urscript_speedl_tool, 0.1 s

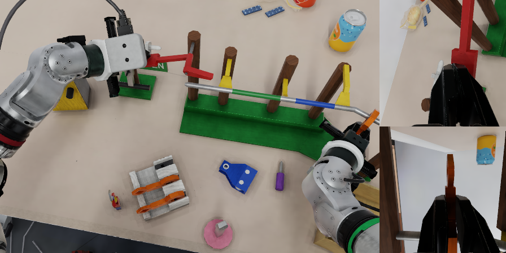R 306 526 270, 63 31 71, -75 -1 66, 9. L -80 464 384, 65 53 54, 16 60 -78, 0. Camera 662, 0 89 46, 100 0 0

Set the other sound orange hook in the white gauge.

speedl(in_tool([0.001, 0.043, 0.005, 0.42, -0.42, 0.27]), a=5) # right
rq_move(255) # right
speedl(in_tool([0.000, 0.000, 0.000, 0.00, 0.00, 0.00]), a=5) # left
rq_move(255) # left
